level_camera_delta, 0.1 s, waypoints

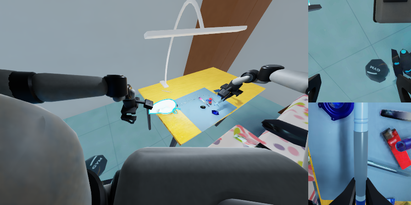R 477 411 431, 0 100 1, -51 -1 86, 11. L -115 390 283, 0 100 0, -2 0 -100, 89. Base. Camera 479, 0 72 70, 100 0 0

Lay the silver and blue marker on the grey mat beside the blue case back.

R550520500500502499490 L500499501501499500500 B500500499
